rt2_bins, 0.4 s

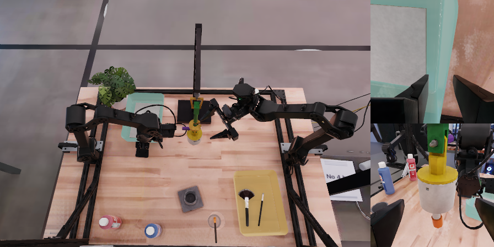R 60 -61 225, -45 87 -20, 89 46 -1, 79. L 78 234 48, 15 34 -93, -99 3 -15, 27. Camera -296 12 1025, 43 2 -90, 1 -100 -1

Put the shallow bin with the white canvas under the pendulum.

0 128 128 128 128 128 128 2 128 128 127 129 128 128 179
